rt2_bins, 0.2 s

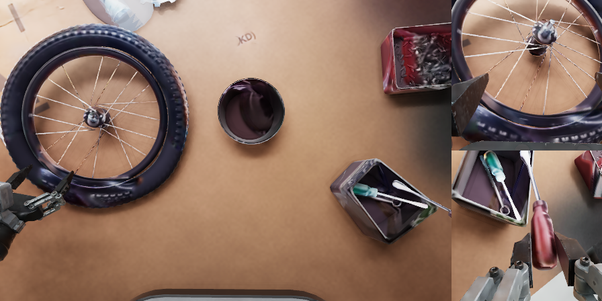R 203 -443 249, 47 3 -88, 80 -45 40, 23. L 319 359 168, 73 -23 -65, -14 -97 19, 96. Camera 294 3 847, 9 0 -100, 0 -100 0

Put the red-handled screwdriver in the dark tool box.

0 128 128 128 128 128 128 255 132 147 120 119 131 146 15
